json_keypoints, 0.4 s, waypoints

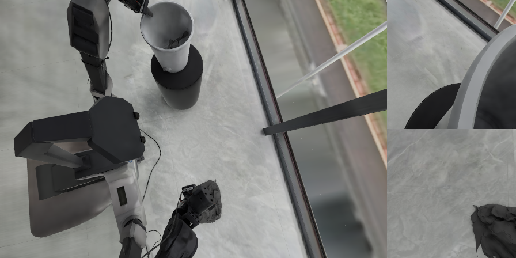R 289 -261 594, 25 -1 -97, -3 -100 0, 54. L 331 530 699, 51 17 -84, 59 -78 20, 12. Camera 331 -94 1205, 5 16 -99, 95 -31 0
{"right": {"points": [258.3, -260.1, 709.8, 289.7, -223.9, 593.7, 287.8, -298.2, 593.7]}, "left": {"points": [270.4, 509.7, 800.5, 341.0, 517.7, 702.5, 321.9, 542.7, 696.0]}}

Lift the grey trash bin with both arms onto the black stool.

{"right": {"points": [258.4, -260.2, 709.7, 289.7, -223.4, 593.6, 287.7, -298.5, 593.6]}, "left": {"points": [268.8, 512.7, 798.8, 335.4, 525.2, 699.3, 323.4, 540.6, 695.2]}}
